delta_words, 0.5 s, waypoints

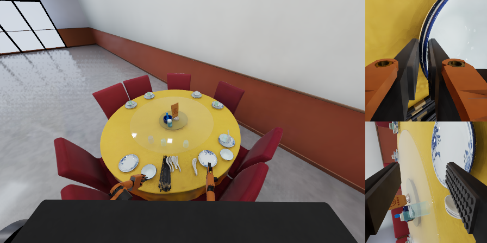R 200 836 402, 16 34 93, -6 94 -33, 43. L -274 914 344, 15 87 47, 25 -50 83, 8. Base. Camera 958, 0 68 73, 100 -1 0

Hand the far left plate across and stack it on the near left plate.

R right 0 tipaway 0 open 1 L right 1 up 1 away 2 tipaway 0 open 25 B500500500
